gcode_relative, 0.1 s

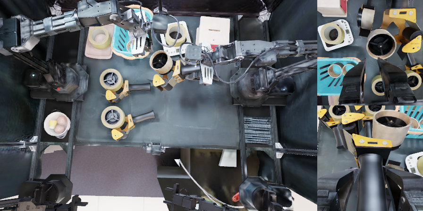R -11 -115 261, 0 58 -81, 100 0 0, 42. L 68 32 301, -1 -45 -89, -100 0 1, 24. Camera -280 -4 959, 18 0 -98, 3 -100 0

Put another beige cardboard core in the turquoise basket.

T1 G91 G1 X0.4 Y-0.1 Z-0.3 A0.0 B0.0 C0.0 S32.2
T2 G91 G1 X4.2 Y-7.9 Z-7.4 A-0.1 B0.1 C-0.4 S23.8
